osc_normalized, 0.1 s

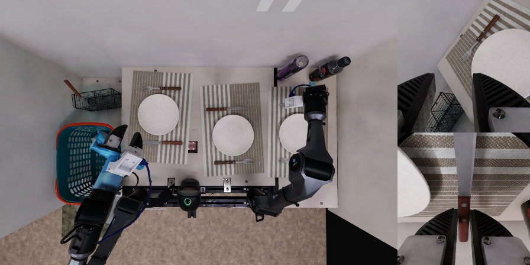R 447 -542 51, 2 -59 -81, 100 1 2, 15. L 310 230 243, 81 -10 -58, -51 -60 -61, 37. Camera 300 0 761, 2 -1 -100, 0 -100 1

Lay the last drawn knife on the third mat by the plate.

[-0.001, -0.007, -0.020, 0.023, -0.003, 0.005, 0.81, 0.000, 0.001, -0.003, -0.005, 0.005, 0.002, 0.22]
